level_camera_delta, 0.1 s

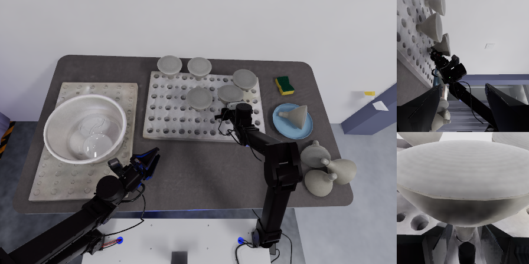R 205 869 560, -17 51 85, 98 -1 20, 33. L -90 712 259, 65 0 76, 0 -100 0, 62. Camera 925, 6 90 44, 100 -7 0

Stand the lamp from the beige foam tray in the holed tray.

R500507496510500502467 L500500500500500500501
